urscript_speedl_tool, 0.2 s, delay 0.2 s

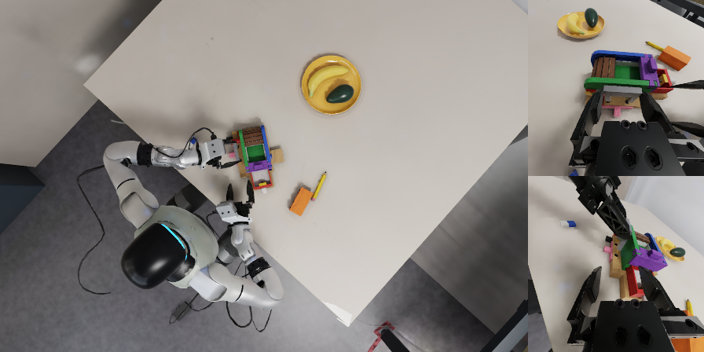R -78 1256 21, -5 27 96, 90 -41 17, 61. L -90 1236 123, 86 49 16, 19 0 -98, 56. Camera 1327, 0 100 4, 100 0 0

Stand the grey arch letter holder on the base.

speedl(in_tool([0.001, -0.002, 0.000, 0.00, 0.00, 0.00]), a=5) # right
rq_move(70) # right
speedl(in_tool([-0.004, -0.007, 0.001, 0.00, -0.01, 0.00]), a=5) # left
rq_move(212) # left
